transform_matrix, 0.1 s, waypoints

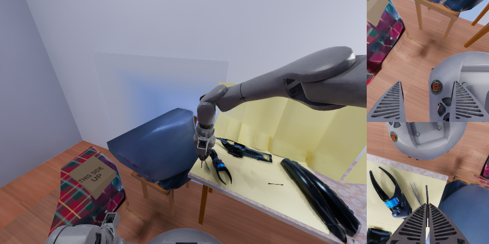R 464 -88 72, 19 -5 -98, 24 97 0, 4. L 169 283 -166, 32 0 -95, 0 -100 0, 119. Base. Camera -118 24 627, 87 -1 -50, 0 -100 1
right matrix: -0.950 0.244 0.195 0.464 0.240 0.970 -0.049 -0.088 -0.200 0.000 -0.980 0.072; gripper: 0.004
left matrix: 0.947 0.002 0.323 0.169 0.004 -1.000 -0.004 0.283 0.322 0.005 -0.947 -0.166; gripper: 0.119
base: 0.000 0.000 0.000

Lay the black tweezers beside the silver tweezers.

right matrix: -0.950 0.244 0.195 0.468 0.240 0.970 -0.046 -0.085 -0.201 0.003 -0.980 0.068; gripper: 0.000
left matrix: 0.945 0.003 0.326 0.169 0.004 -1.000 -0.004 0.282 0.326 0.006 -0.945 -0.166
